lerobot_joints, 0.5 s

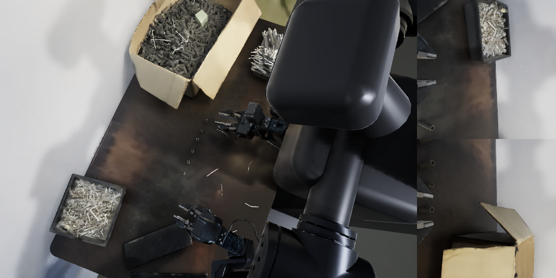R joints 15 -38 68 -109 -22 -14 -67, 227 -93 79, 91 0 -41, -1 -100 -1, 27. L joints 3 74 -81 -124 39 -29 59, 230 239 122, 87 -8 -49, -9 -100 0, 26. Camera 162 197 953, 9 -23 -97, -93 -36 0
{"right_j1.pos": 14.5, "right_j2.pos": -38.5, "right_j3.pos": 68.2, "right_j4.pos": -109.4, "right_j5.pos": -22.2, "right_j6.pos": -13.8, "right_j7.pos": -67.0, "right_grip.pos": 26, "left_j1.pos": 3.3, "left_j2.pos": 74.3, "left_j3.pos": -81.1, "left_j4.pos": -124.1, "left_j5.pos": 38.9, "left_j6.pos": -28.5, "left_j7.pos": 59.1, "left_grip.pos": 25}

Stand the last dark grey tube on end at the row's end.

{"right_j1.pos": 17.2, "right_j2.pos": -39.6, "right_j3.pos": 67.2, "right_j4.pos": -112.5, "right_j5.pos": -20.7, "right_j6.pos": -12.3, "right_j7.pos": -67.5, "right_grip.pos": 25, "left_j1.pos": 3.3, "left_j2.pos": 74.3, "left_j3.pos": -81.1, "left_j4.pos": -124.1, "left_j5.pos": 38.9, "left_j6.pos": -28.5, "left_j7.pos": 59.1, "left_grip.pos": 25}
